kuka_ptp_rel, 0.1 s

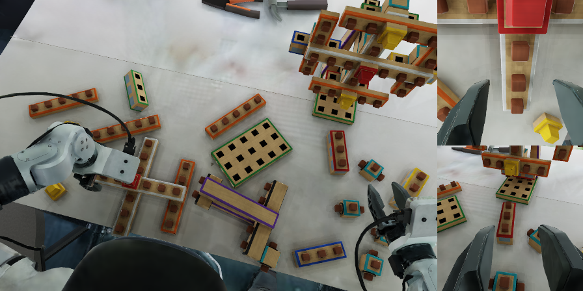R joints -33 -107 83 -15 96 -44 11, 296 -278 142, 90 29 -32, 30 -95 -1, 39. L joints -74 91 -80 -24 -14 36 -65, 224 244 52, -2 -1 -100, -100 0 2, 55. Camera 90 -33 687, 37 9 -92, 24 -97 0

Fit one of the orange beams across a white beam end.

L: PTP_REL {A1 0.48, A2 -0.37, A3 -0.21, A4 0.19, A5 0.02, A6 0.14, A7 0.70}
L: GRIP(55.2)
